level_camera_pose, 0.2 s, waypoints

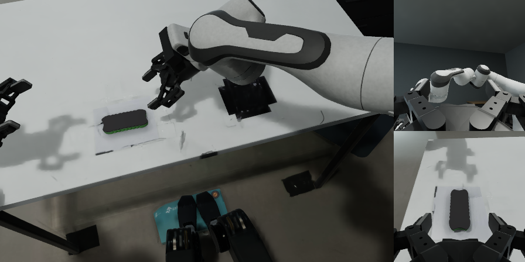R -123 651 503, -74 65 -17, -23 0 97, 85. L -326 481 345, 87 -50 2, 3 0 -100, 85. Camera 769, 0 86 51, 100 0 0
R469663376426565483477500597085 L418620336587450502503500400085

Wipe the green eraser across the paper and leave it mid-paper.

done
